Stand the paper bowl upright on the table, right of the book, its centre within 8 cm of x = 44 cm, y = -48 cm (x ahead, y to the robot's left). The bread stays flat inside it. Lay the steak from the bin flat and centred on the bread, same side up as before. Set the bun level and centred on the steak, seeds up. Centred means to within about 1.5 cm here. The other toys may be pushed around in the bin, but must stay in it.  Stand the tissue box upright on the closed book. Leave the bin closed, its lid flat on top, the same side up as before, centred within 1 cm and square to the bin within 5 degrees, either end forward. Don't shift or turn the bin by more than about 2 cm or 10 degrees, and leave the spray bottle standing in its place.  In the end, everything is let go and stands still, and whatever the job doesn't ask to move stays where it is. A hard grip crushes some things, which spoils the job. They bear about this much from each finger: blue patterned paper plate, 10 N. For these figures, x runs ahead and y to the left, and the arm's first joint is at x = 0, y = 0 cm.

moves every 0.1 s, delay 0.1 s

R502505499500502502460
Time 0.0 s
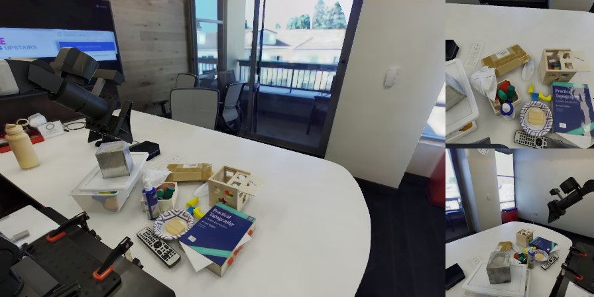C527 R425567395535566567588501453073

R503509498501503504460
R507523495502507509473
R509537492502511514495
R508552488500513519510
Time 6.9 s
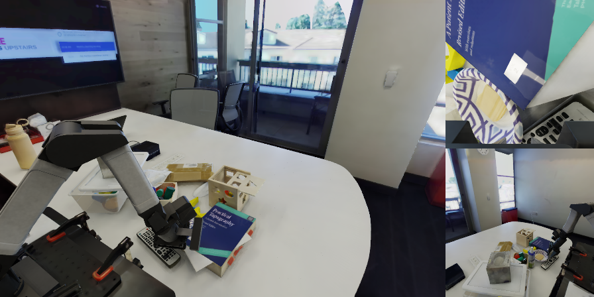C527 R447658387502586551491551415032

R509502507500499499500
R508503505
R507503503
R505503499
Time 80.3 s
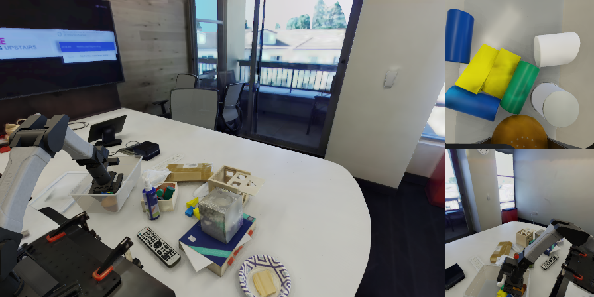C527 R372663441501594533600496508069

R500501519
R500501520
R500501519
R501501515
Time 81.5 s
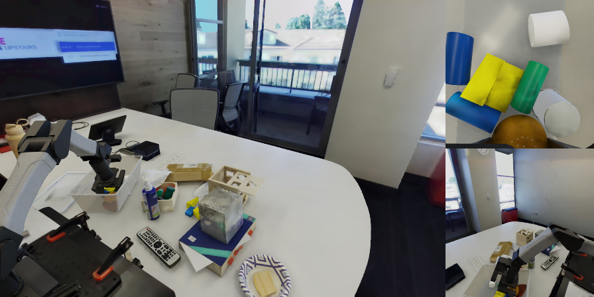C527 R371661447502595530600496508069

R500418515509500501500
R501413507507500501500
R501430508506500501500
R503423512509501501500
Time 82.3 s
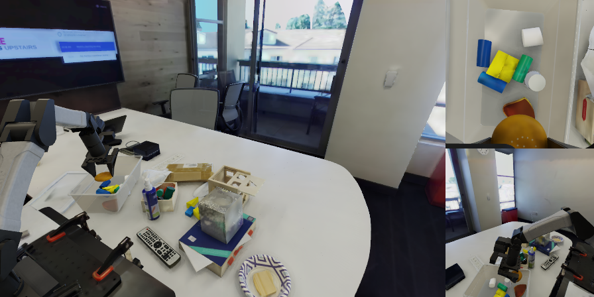C527 R373630442502596528600496507069

R536466483506511501500
R537478478504512501500
R537482474503512501500
R529479482505510500500
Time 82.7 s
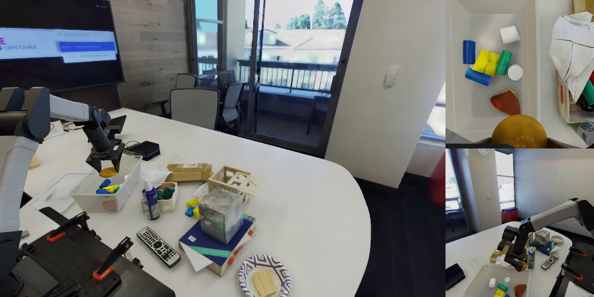C527 R383624436504596529600496498069

R529475484507510500500
R531474483507511500500
R535475478506512499500
R531478484506511499500
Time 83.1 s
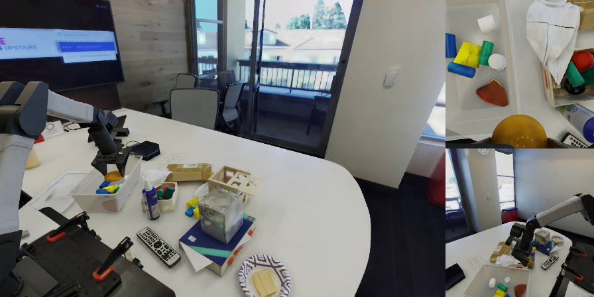C527 R392622429507596528599496489069

R531479482506511499500
R532480480506511499500
R536480476505512499500
R531480483505510499500
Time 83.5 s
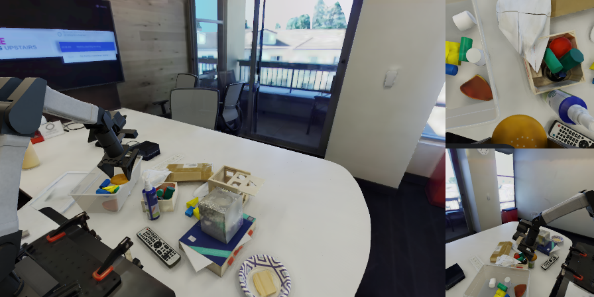C527 R402621421510596528598496479069

R532481483506510499500
R533483482506510498500
R536483478505510498500
R530483484505508498500
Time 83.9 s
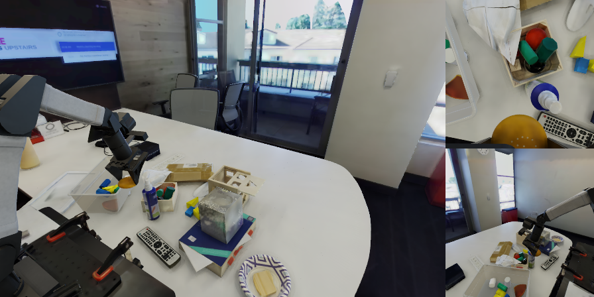C527 R412620415513595527595496468069

R532486486505507498500
R535489487505507498500
R539491485505507498500
R532490488504505498500
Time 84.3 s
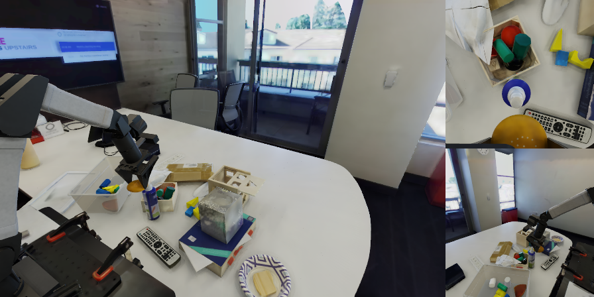C527 R423621410516595526591496459069

R532493490504504499500
R534496492504504499500
R538500493504504499500
R533501494503504499500
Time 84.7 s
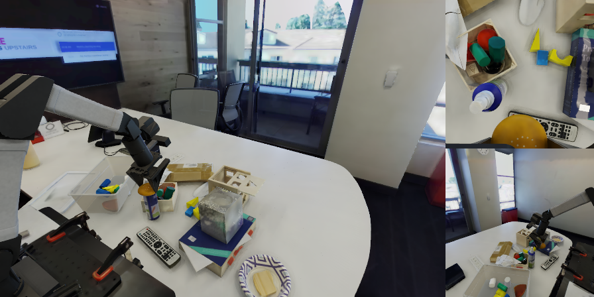C527 R434621406519595526588495453069

R532508497503503499500
R533511501504503499500
R531510503504502499500
R526518502504502499500
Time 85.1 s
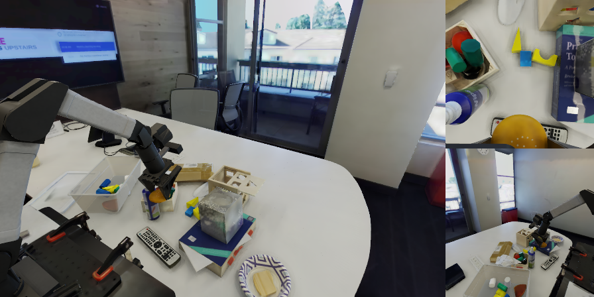C527 R444627402520595524585495448069

R520525505504501499500
R513524505504500499500
R505531501
R503536499
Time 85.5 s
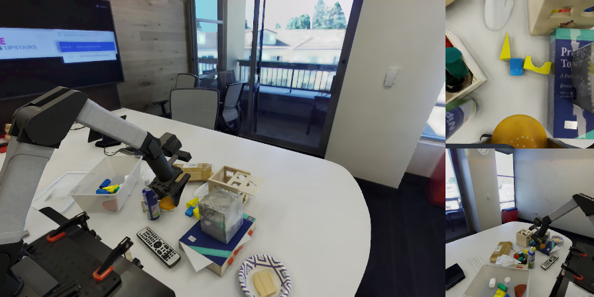C527 R450635404523593527584495446069

R501537497
R499541495
R500540496
R501536498501500501500
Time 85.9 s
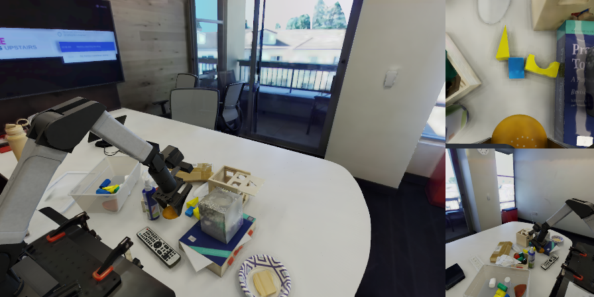C527 R451648405523593528584495446069

R500523496
R499518496
R501516498
R502517498
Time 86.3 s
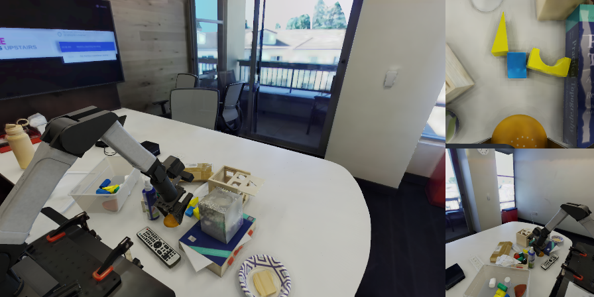C527 R451657405523593528584495446069

R500517496
R501514497
R502509499
R502507499
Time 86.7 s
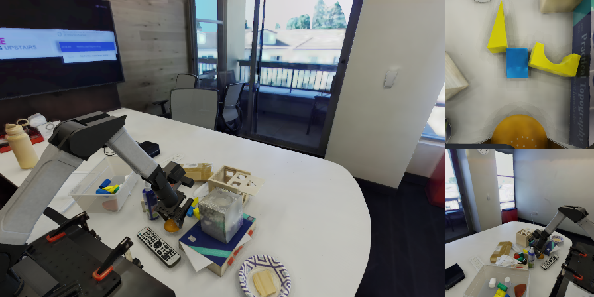C527 R451662405523594527584495447069

R503506500501500501500
R503506500
R504506501501500501500
R505502503
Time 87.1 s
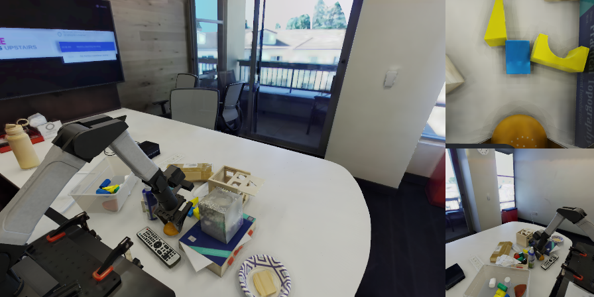C527 R450666403521594525584495447069

R507498505
R507497506
R507497505
R507497505
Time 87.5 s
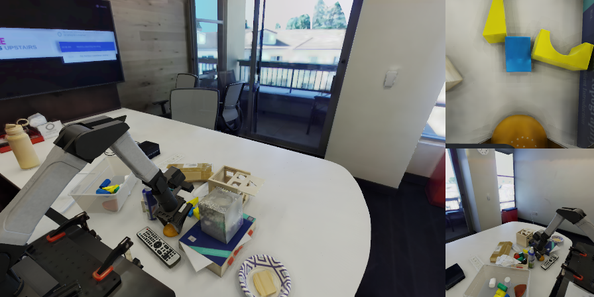C527 R450667403521595525585496447069

R505497504
R504497504
R502497503
R501498502
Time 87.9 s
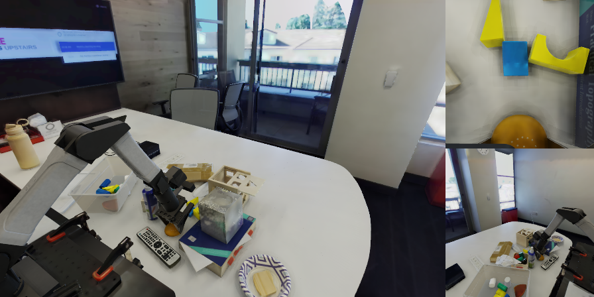C527 R451666404521594527584496446069

hold
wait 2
R501499500500501500514
R500499500500501500506
R500499500500500500505
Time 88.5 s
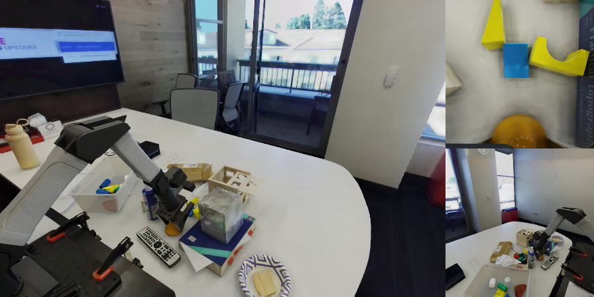C527 R451666404521594527584497447072

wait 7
R501495501
R502491503501500499500
R505480506503500497500
R507469509505500496500
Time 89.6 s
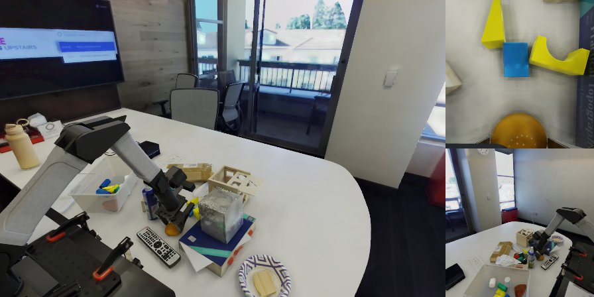C527 R451666404521594527584497447074

R507450509505500496461
R505436506504499497461
R502427502502499498475
R501424501501498499500
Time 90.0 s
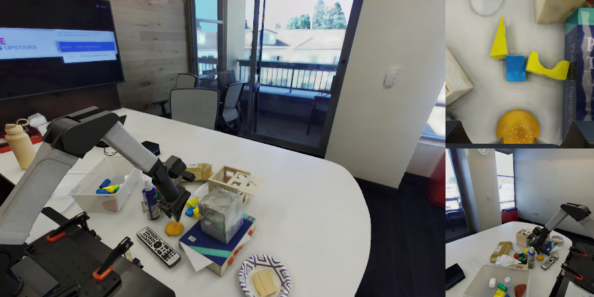C527 R452654405522593528584496447032

R500423503501497499509
R500422506502496498500
R487432509503494498500
R473444512503491498500
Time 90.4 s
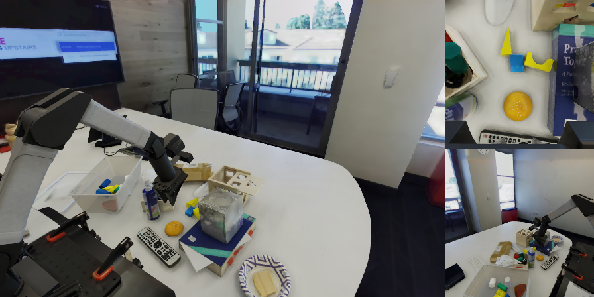C527 R450632403519595525585497448034

R461462513502489499500
R454475515502488499500
R453482512502489500500
R464489503500493500500
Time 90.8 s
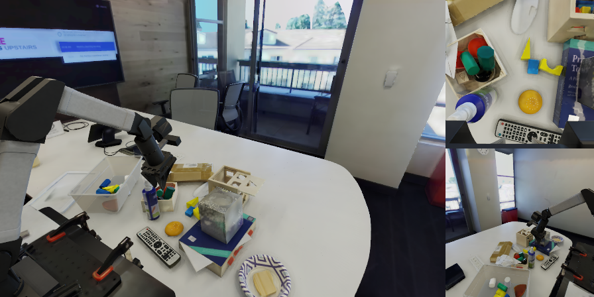C527 R440620408517594529590497457034

R463493500499493501500
R460495500499493501500
R452494501499491501500
R462494501499493501500
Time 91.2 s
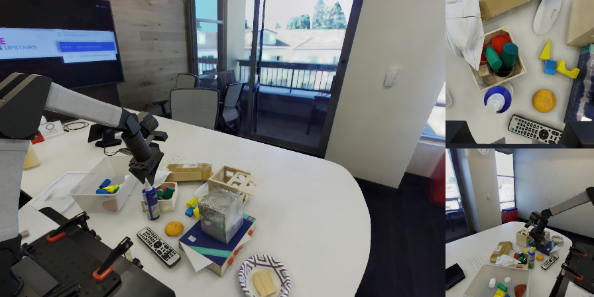C527 R429618410514594531594497466034

R463496502499493501500
R461499503499493501500
R455501504499491501500
R463500501499493501500
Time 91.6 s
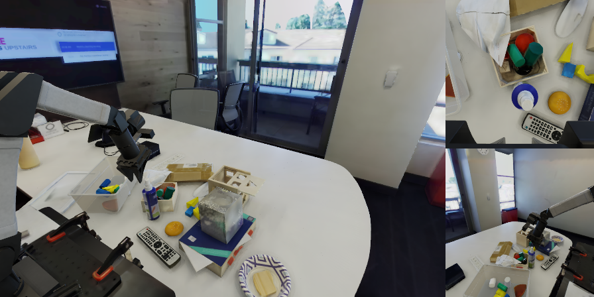C527 R418617413510594531597497476034

R465501502499493501500
R464503504500492501500
R458505507500490501500
R464505505499492501500
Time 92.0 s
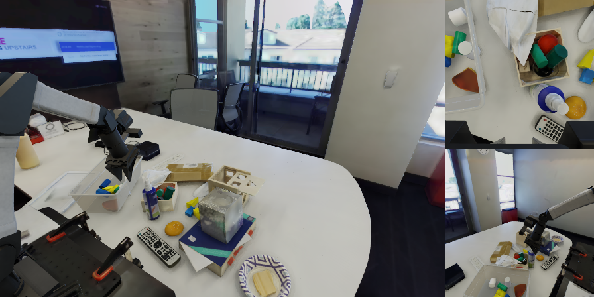C527 R407618416507594532599498486034

R463508505498492501500
R463511507498491501500
R458513510498490501500
R466512509498492501500
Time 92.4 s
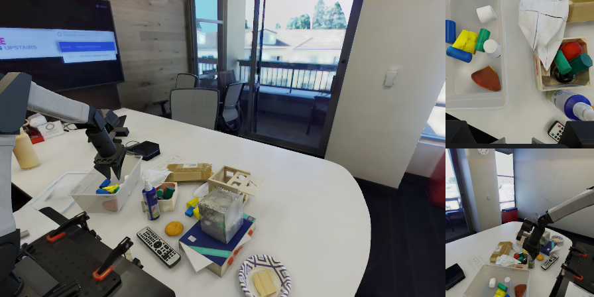C527 R395619418503595532600498497034

R466510512499492501500
R464510514500491501500
R458511516500489501500
R466511511499492501500
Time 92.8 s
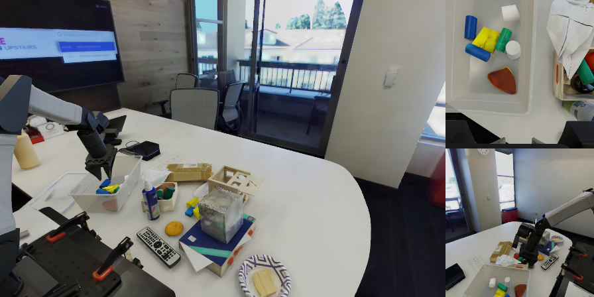C527 R385621422499595532600498508034

R470517512499492501500
R473524515499492501500
R477524514499493500500
R482532511498494500500
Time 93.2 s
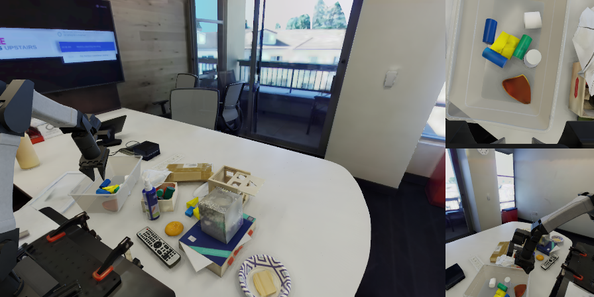C527 R376626427496595532599499515034

R489537512499495500500
R494537513499497500500
R497540509498498500500
R499542510
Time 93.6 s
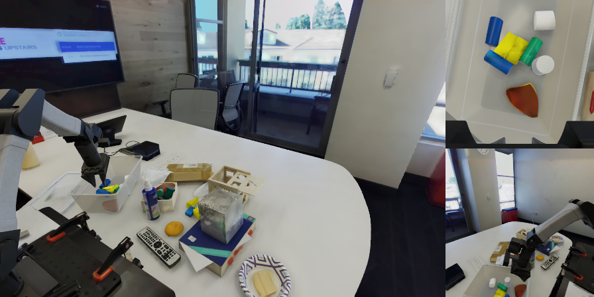C527 R373637431494595531598500519034

R500539510
R501540508499498500500
R501538508
R502534508
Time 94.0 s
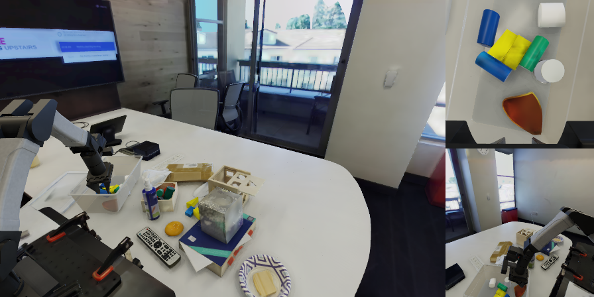C527 R373649434494595531598500520034

R502530505
R501526504
R501522504
R501519503
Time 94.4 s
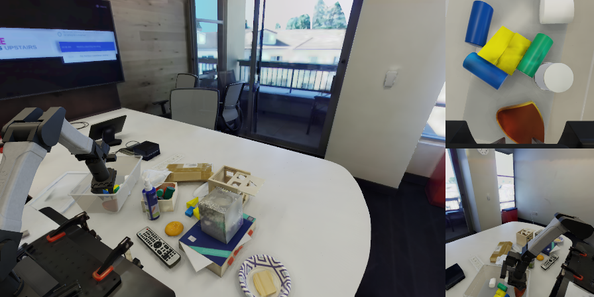C527 R373657436494595531598500520034

R501517502
R501514500
R500513500
R500514500
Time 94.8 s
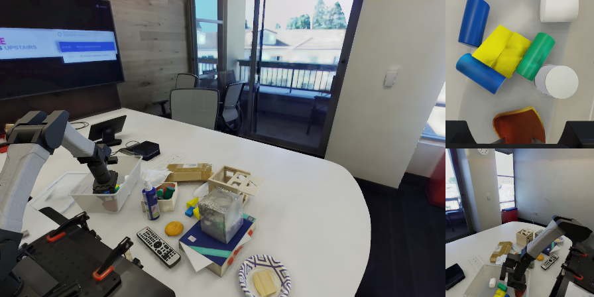C527 R373660437494595531598500520034

R500516500
R500517499
R500514498
R500510498
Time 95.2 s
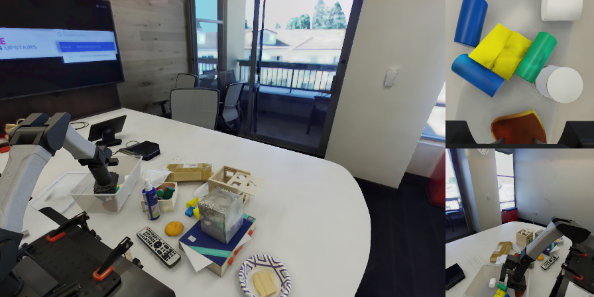C527 R373663438494595531598500520034

R500508499
R500507500
R500507500
R500507499
R500507497
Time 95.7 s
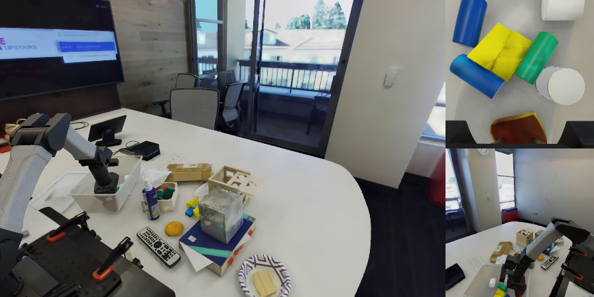C527 R373663438494595531598500521034

R500505497
R500503499
R500503498
R500503498
R500503498
R500503498
R500503498
R500503498
R500503498
R500503498
R500503498
R498504498499502500500
R495505498499503500500
R491506500499509500500
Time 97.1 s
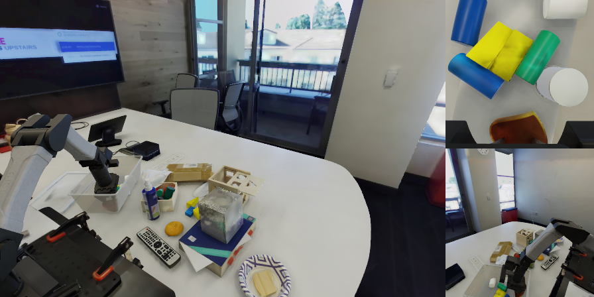C527 R373664438493595531598500521034

R487506501499515500500
R484506501498520500500
R480507500498523500500
R479507499497524500500
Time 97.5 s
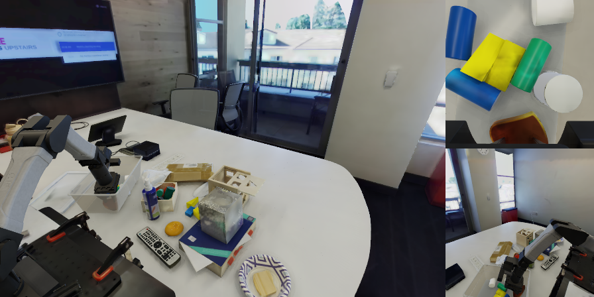C527 R371664441497594533600500509034

R479507497497524500500
R484506495497518500500
R489506493498512500500
R493503494498507500500
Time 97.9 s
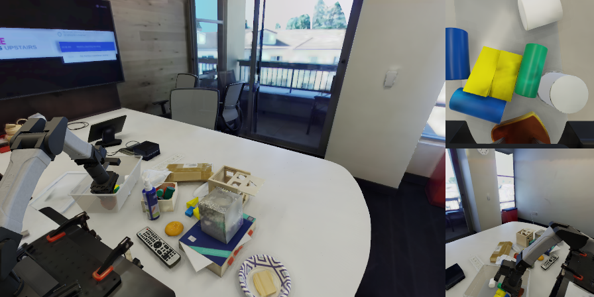C527 R367664443504594533599500490034

R493500495498504500500
R493492500500502500500
R493484505502501500500
R494480506503494500540
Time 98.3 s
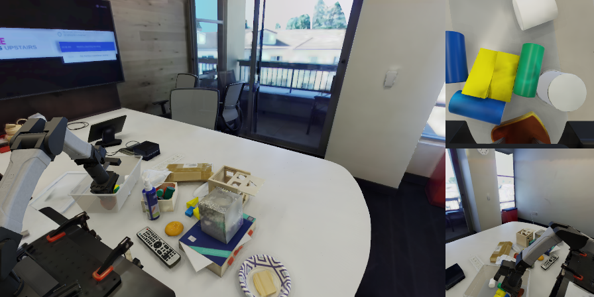C527 R367664443504594533599500487034

R496477507504488499540
R497474506505481499527
R499471506506476499505
R501468504506473499500
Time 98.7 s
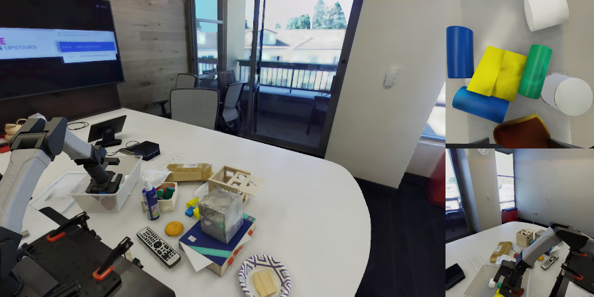C527 R367664443501594533600499497076

R501466505506471500500
R503462507507471500500
R504460509509470500500
R503459510509472500500
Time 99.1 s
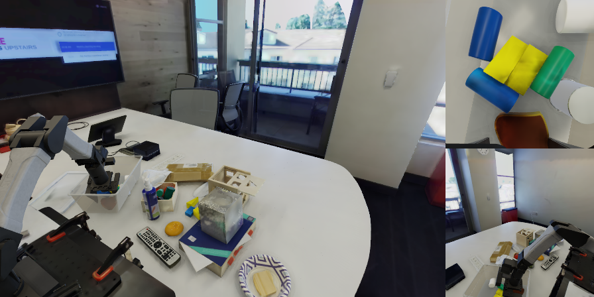C527 R368663441492594533597500524075

R501460510509474500500
R499464509508482500500
R498468507506489500500
R498471506505494500500
